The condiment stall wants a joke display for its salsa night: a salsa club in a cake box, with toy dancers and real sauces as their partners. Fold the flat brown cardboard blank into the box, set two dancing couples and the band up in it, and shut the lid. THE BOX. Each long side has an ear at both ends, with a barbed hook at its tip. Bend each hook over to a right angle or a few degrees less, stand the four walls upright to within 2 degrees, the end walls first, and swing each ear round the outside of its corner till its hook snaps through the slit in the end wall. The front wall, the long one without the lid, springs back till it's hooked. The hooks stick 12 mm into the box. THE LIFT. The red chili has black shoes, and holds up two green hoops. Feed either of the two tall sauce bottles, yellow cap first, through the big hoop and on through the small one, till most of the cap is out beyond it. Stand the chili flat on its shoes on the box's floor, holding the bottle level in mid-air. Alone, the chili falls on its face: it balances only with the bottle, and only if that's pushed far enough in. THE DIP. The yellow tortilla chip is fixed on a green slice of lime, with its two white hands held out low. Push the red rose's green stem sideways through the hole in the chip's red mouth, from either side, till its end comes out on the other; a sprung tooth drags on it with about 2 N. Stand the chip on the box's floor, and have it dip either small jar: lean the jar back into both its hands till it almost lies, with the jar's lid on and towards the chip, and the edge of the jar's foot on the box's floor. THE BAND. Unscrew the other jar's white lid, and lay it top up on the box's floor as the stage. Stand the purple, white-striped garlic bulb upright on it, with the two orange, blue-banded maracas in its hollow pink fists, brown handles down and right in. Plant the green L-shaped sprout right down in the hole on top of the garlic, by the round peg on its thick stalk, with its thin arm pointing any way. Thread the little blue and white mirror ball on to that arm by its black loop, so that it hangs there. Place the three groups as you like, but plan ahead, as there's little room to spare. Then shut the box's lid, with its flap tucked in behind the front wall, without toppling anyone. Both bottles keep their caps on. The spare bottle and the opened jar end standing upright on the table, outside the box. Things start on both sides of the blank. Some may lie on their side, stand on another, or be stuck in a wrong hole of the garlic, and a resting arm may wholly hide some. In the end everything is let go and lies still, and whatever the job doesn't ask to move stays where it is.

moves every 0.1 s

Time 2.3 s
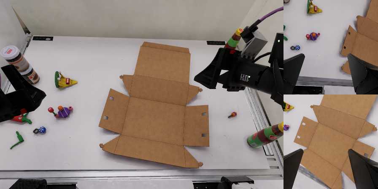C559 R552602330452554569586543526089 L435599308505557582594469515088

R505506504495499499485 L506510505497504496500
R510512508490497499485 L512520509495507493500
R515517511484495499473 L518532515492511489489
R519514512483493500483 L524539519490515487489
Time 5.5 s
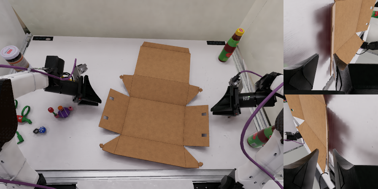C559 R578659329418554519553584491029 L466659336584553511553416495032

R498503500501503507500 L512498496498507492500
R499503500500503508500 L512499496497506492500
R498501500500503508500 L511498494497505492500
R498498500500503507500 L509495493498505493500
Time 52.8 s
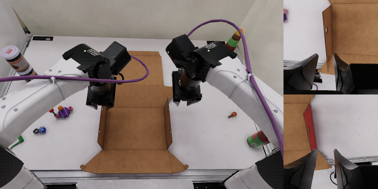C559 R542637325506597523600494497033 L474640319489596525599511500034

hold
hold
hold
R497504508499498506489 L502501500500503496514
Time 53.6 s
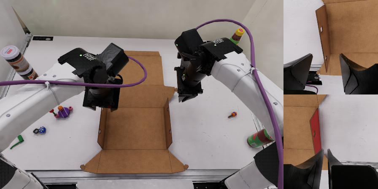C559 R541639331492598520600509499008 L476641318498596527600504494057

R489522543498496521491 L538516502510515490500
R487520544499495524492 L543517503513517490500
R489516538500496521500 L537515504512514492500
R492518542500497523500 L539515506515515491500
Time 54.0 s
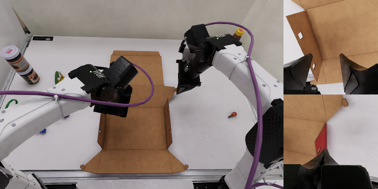C559 R540643342474595517596526500000 L486646316508594534598499481057

R491519542501496525500 L541517509518515491500
R491515535501496521500 L532514508515512493500
R493518537501497523500 L534515509517513493500
R493519537501496526500 L536515513520514492500
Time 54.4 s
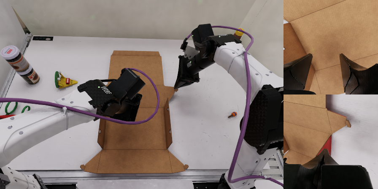C559 R539647351456589515590544501000 L494652316518589542595496469057

R493520543502496530500 L537523511522515493500
R497524545501497532500 L539525509523517493500
R497525541502497533500 L536522513522515492500
R495522538503496534500 L531522515520512492500
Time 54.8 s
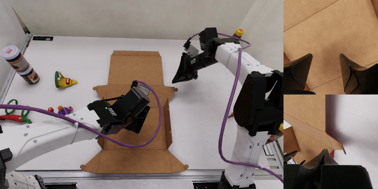C559 R539655363435575514576565500000 L501661315528581551589497455057

R495519534504495535500 L523520515515508494500
R496516532504495534500 L517519513511505496500
R497511524504496527500 L512515510508503498500
R497510517503497523500 L508511507506502499500
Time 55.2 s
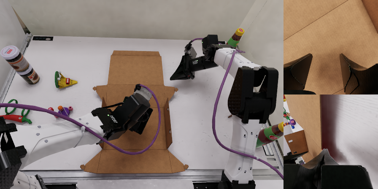C559 R539661371419556513557582502000 L505664318534575557587497451057

R496508513503497519500 L506509504504501500500
R496508513503498517500 L505509503503501500500
R498511512502498515500 L503510501
R499513507500499512500 L503511501
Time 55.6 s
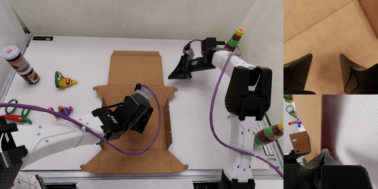C559 R537663374413547513548588506000 L506664319535574558587497451057

R499511505500500510500 L502511500
R498510503499500508500 L502511500
R497511501499500507500 L502511500
R496514499497500506500 L502511500
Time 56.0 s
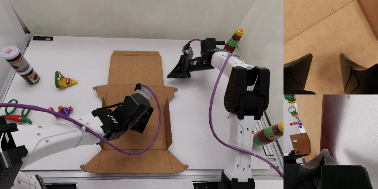C559 R537663376411544514545589508000 L506664319535574558587497451057

R497515497496500506500 L502511500
R497516495495499505500 L502511500
R498516494495499505500 L502511500
R498515493495499505500 L501510500
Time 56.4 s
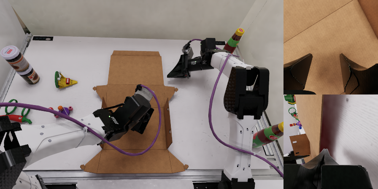C559 R537664377411543515545589509000 L506666319535574558587498451057

R498513493495499505500 L500507500
R498512493495499505500 L500501501
R498512493495499505500 L501499502
R498512494495499505500
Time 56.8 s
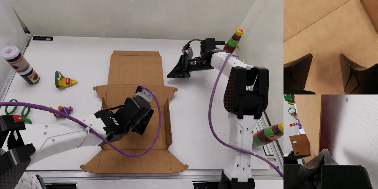C559 R537664377411543515545589509000 L506667319535574558587499450057

R498512494495499505500
R498512493495499505500
R498512493495499505500
R498512494495499505500
R498512494495499505500
R499512494495499505500
R499512494495499505500
R498512494495499505500
R498512493495499505500
R498511494495499505500
R498511494495499505500
R498512494495499505500
R498511494495499505500
R499511494495499505500
R498511494495499505500
R498511494495499505500
R498511494495499505500
R495512494495499505500 L500507500
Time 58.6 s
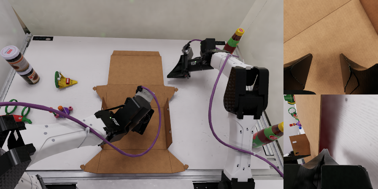C559 R537664377411543515545589509000 L506667319535573559587499450057

R491513494495499505500 L500515500500499499500
R488512495496500505500 L500520500
R487511496497500504500 L501520500
R488510495497499504500 L503513502501499497500
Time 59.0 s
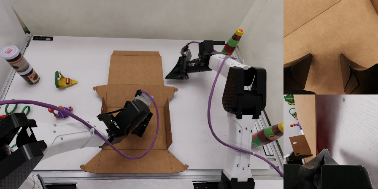C559 R535666376411542514543590507000 L505673318534574558587499450057

R500500500500500500500 L500500500500500500500
R500500500 L500500500
L498500499
L498500499
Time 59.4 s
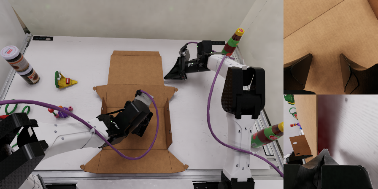C559 R534666376410542514543590507000 L506673319535573559587499450057

L498500499
R498502499499500501500 L498502499
R495504498499500502500 L498504499
R491505497498500503500 L498506499
R489506497498500503500 L498508499
R486506495497499503500 L498509499
R485505495498499503500 L498510498
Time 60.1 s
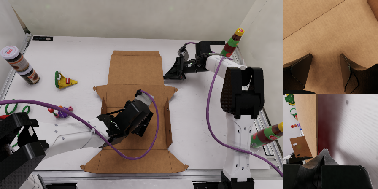C559 R532667376410541514543590506000 L506673319535572559587498450057

R487504496498499502500 L497511498
R488505496 L496512497
R489503497 L495513497498500503500
R489503497 L494514496498500503500
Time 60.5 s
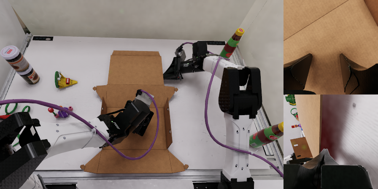C559 R529667376410541514542591506000 L507673320536571560587498450057

R492504496 L494514495498500503500
R494504496 L493514495497500504500
R495503496 L492515494497500504500
R496503496 L492515494497500504500
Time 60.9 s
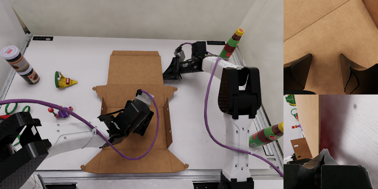C559 R528667376410541514542591506000 L507673320537571561587498450057

R496503496 L492515494497500504500
R496503496 L492515493496500504500
R496503496 L492515493496501505500
R496503496 L492515493496501505500
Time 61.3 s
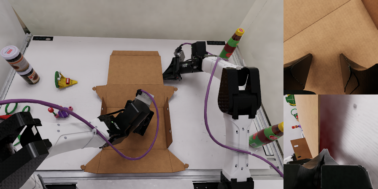C559 R527667376410541513542591505000 L508673320537570561587498451057

R497502496 L492515493496501505500
R499501498 L492515493496501505500
L492515493496501505500
R501498501 L492515493496501505500
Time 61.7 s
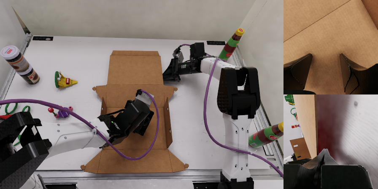C559 R526668375409541513541591505000 L508673320537570561587498451057

R502498501 L492515493496501505500
R501499500 L492515493496501504500
R501499500 L492514493496501505500
R502499500 L492515493496501505500
R502499500 L492515493496501505500
R502499500 L492515493496501505500
R502499500 L492515493496501505500
R502499500 L492515493496501505500
R502499500 L492515493496501505500
R502499500 L492515493496501505500
L491515493496500505500
R500497499 L492515493496501505500
R498495499 L492515493496501505500
R497489497502499501500 L492515493496501505500
R498483496504498502500 L492515493496501505500
R499483497512495501500 L492515493496501505500
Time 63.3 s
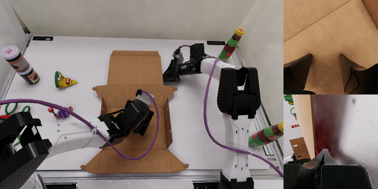C559 R527669374409541512541591504000 L508673320537570561587498451057

R499481499520492499500 L492515493496501505500
R499482501528489498500 L492515493496501505500
R498484501531487497500 L492515493496501504500
R498485502533487497500 L492515492496501505500
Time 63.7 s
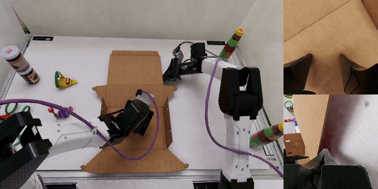C559 R527668374409541512542588523000 L508673320537570561587498451057

R497485502533486496500 L492515492496501505500
R496485502534486496500 L491515492496501505500
R495485503534486496500 L491515492496501505500
R495485502534486496500 L491515492496501505500
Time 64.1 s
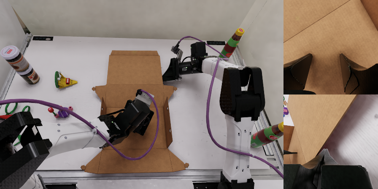C559 R527668373410541513542577549000 L508673321537570561587498451057

R495485502533486496500 L491515492495501505500
R491464489527487505500 L491515492495501505500
R487442476521489515500 L491515492495501505500
R485426463515489524500 L492514491495501504500
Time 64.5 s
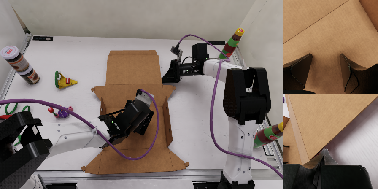C559 R527664368408538513536567565000 L508673321536570562587498451057

R486431474513490522500 L491515491495501505500
R486427474511490526500 L492514491495501505500
R488438473507490522500 L491515491495501505500
R492451466504492517500 L491514491495501505500
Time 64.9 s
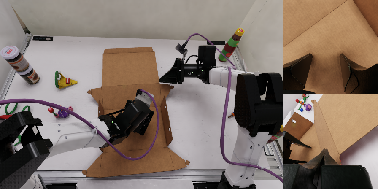C559 R524649359402517509519568571000 L508673321536570562587498451057

R496459473505494510500 L491514491495501505500
R497466478506496506500 L491514491495501505500
R498476485505498503500 L491514491495501505500
R498483486503499502500 L491514491495501505500
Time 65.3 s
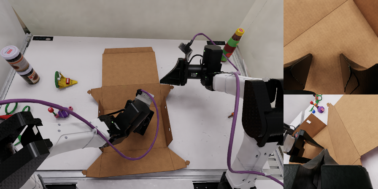C559 R524640353401510506512567574000 L508673321536570562587498451057

R498488487 L491514491495501505500
R498490486 L491514491495501505500
R498490489 L491514491495501505500
R498489491 L491514491495501505500
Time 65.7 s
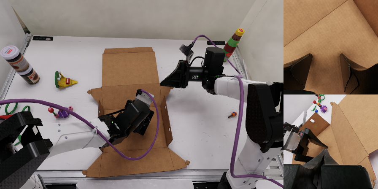C559 R524639349401510506511567573000 L508673321536570562587498451057

R498491491 L491514491495501505500
R498493491 L491514491495501505500
R498493491 L491515491495501505500
R498493492 L491515491495501505500
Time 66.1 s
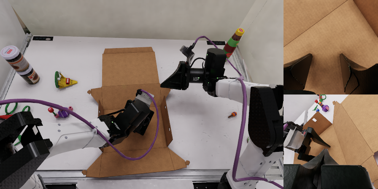C559 R524638346401510506511567573000 L508673321536570562587498451057

R498493494 L491514491495501505500
R498494496 L491514491495501505500
R498495499 L491515491495501505500
R498496499 L492514491495501505500
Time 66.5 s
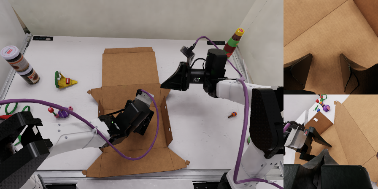C559 R524637345401510506511567574000 L508673321536570562587498451057

R498496499 L491514491495501505500
R498496499 L491514491495501505500
R498496500 L491514491495501505500
R499496499 L491514491495501505500
R499496500 L491514491495501505500
R499496499 L491514491495501505500
R499496500 L491514491495501505500
R499496499 L491514491495501505500
R499496500 L491514491495501505500
R499496500 L491514491495501505500
R499496500 L491514491495501505500
R499496500 L491514491495501505500
R499496500 L491514491495501505500
R499496500 L491514491495501505500
R499497500 L491514491495501505500
R499498500 L491514491495501505500
L491515491495501505500
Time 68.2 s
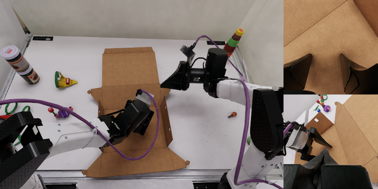C559 R524636345401509506510566575000 L508673321536570562587498451057

L491514491495501505500
L491514491495501505500
R502505509494501499514 L491516491495501505500
R505509517488503499507 L491517491495501505500
R508514528480504499510 L491518491495501505500
R510521538475505499500 L491519491495501505500
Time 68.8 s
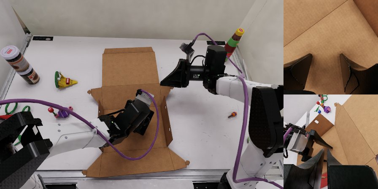C559 R523636349401510505511570570008 L508673321536570562587498451057

R512528540469506499510 L491519491495501505500
R515530540466506499507 L491519491495501505500
R516528539465507499511 L491519490495501505500
R516526539465507499507 L490519490495501505500
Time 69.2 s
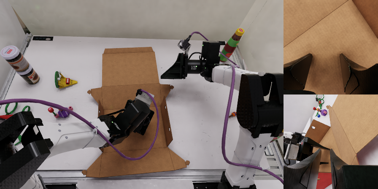C559 R526642361401512506514586549020 L508673321537569562587498451057

R515527536466507498511 L490519490495501505500
R515527532467506498507 L490519490495501505500
R513525525472506498505 L490519490494501506500
R511525518476505498500 L490519490494501506500
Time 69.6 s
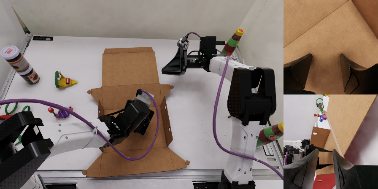C559 R528646370401515507516595527029 L508673321537569562587498451057

R509525514479505498500 L490519490494501506500
R508524515483504498500 L490519490494501506500
R508523514486504498500 L490519490494501506500
R508520511489504499500 L490519490494501506500
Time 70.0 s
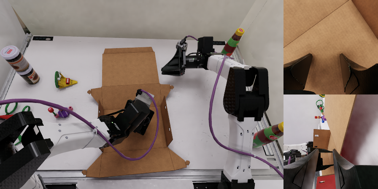C559 R528650373402516506517597515029 L508673321537569562587498451057

R507519507491503499500 L490519490494501506500
R506518507494503499500 L490519490494501506500
R505521507496502499500 L490519490494501506500
R504523506496502498500 L490519490494501506500
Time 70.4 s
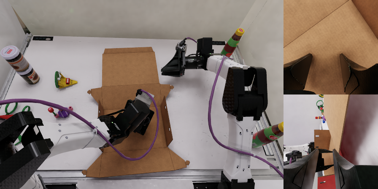C559 R528651373402516506517598511029 L508673321537569562587498451057

R503523506497502498500 L490519490494501506500
R503519506498502498500 L490519490494501506500
R503516506498502499500 L490519490494501506500
R503515506 L490519490494501506500
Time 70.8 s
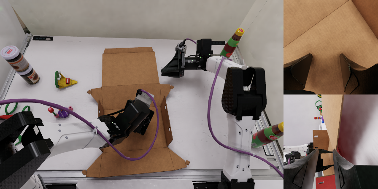C559 R528653374402517506517598511029 L508673321537569562587498451057

R503516505498502499500 L490519490494501506500
R503516504497502499500 L490519490494501506500
R503517503497502499500 L490519490494501506500
R503517503496501499500 L490519490494501506500
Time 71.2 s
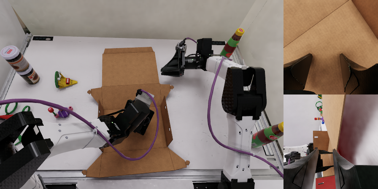C559 R528652374402516507517598512029 L508673321537569562587498451057

R504518502496501498500 L490519490494501506500
R503518502496501498500 L490519490494501506500
R503517502496501498500 L490519490494501506500
R503516503498501499500 L490519490494501506500
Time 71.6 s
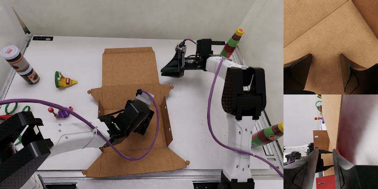C559 R528653374402517506517598509029 L508673321537569562587498451057

R503515504 L490519490494501506500
R503515504 L490519490494501506500
R503515504 L490519490494501506500
R503515504 L490519490494501506500
R503515504 L490519490494501506500
R503515504 L490519490494501506500
R503515504 L490519490494501506500
R503514504 L490519490494501506500
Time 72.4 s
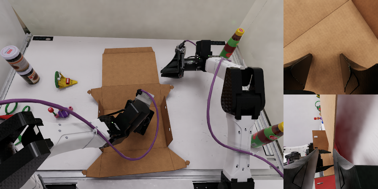C559 R528655374402517506517598508029 L508673321537569562587498451057

R503508504 L490519490494501506500
R503501504 L490519490494501506500
R503496504 L490519490494501506500
R503496504 L490519490494501506500
R503497503 L490519490494501506500
R503497503 L490519490494501506500
R503497503 L490519490494501506500
R503497503 L490519490494501506500
R503497503 L490519490494501506500
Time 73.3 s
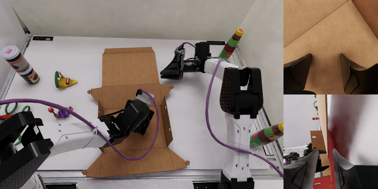C559 R528657374402517506518598507029 L508673321537569562587498451057

R503497503 L490519490494501506500
R503497503 L490519490494501506500
R502498502 L490519490494501506500
R502499500 L490519490494501506500
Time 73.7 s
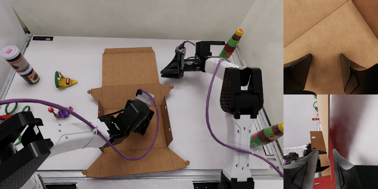C559 R528657375402517507518598509029 L508673321537569562587498451057

R501499500 L490519490494501506500
L490519490494501506500
L490519490494501506500
L490519490494501506500
L490519490494501506500
L490519490494501506500
L490519490494501506500
L490519490494501506500
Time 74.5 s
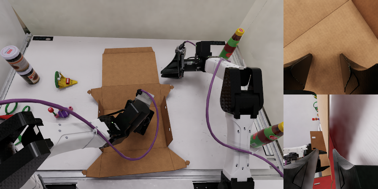C559 R529657375402518507518598508029 L508673321537569562587498451057

L490519490494501506500
L490519490494501506500
L490519490494501506500
R488501501 L490519490494501506500
R477503503 L490519490494501506500
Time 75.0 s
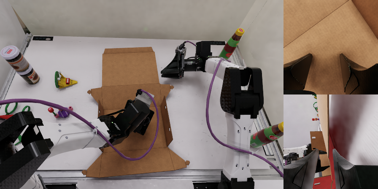C559 R529657375402518508518598509029 L508673321537569562587498451057

R467504503 L490519490494501506500
R460507501 L490519490494501506500
R463507498 L490519490494501506500
R472506498 L490519490494501506500
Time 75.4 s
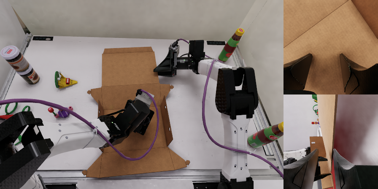C559 R520656377402518508519598511029 L508673321537569563587498451057

R485504498 L490519490494501506500
R491501496 L490519489494501506500
R493497492502499501500 L490519489494501506500
R493492489506497501500 L490519489494501506500
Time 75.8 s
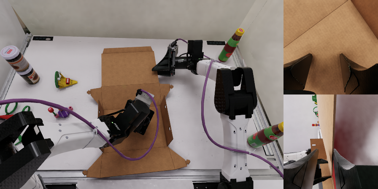C559 R519657378402518509519598509029 L508673321537569563587498451057

R493484483512495501500 L490519489494501506500
R494473480517493501500 L489520489494501506500
R494464477523492501500 L490520489494501506500
R493458475526490501500 L490519489494501506500
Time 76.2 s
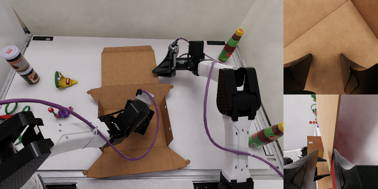C559 R519655375402519509520596520030 L508672322537569563587498451057

R494460471527489501500 L489519489494501506500
R493459469526489501500 L489519489494501506500
R493459466527488501500 L489519489494501506500
R493460463526488501500 L489520489494501506500
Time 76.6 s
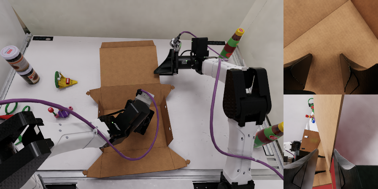C559 R520648370402520508521589541030 L508672322537568563587498451057

R493462461526488501500 L489519489494501506500
R493464460526487501500 L489520489494501506500
R492467458525487501500 L489520488494501506500
R492469458525488501500 L489520489494501506500
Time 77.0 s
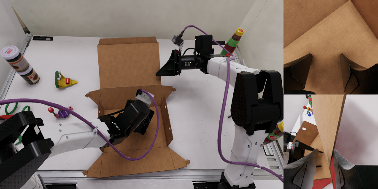C559 R521642363403522507521576561030 L508672322537568563587498451057

R492471455525488501500 L489520489494501506500
R491473454524488500500 L489519488494501506500
R491477455523489500500 L489519488493501506500
R490480458521489500500 L489519489493501506500
